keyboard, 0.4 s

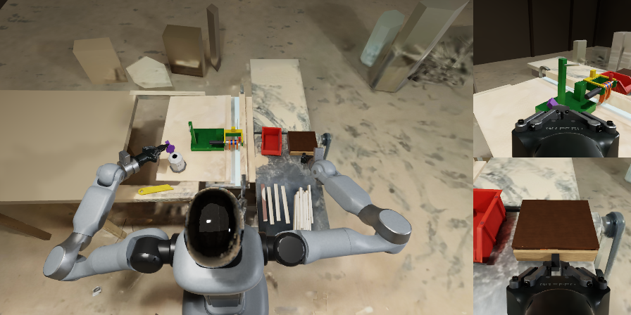R 389 1189 715, 0 72 69, 100 0 0, 14. L -319 1041 681, 64 28 72, 75 0 -67, 0. Camera 1215, 1 86 51, 100 -2 0

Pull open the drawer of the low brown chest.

R> f1 s8 x14 L> d2 r5 s5
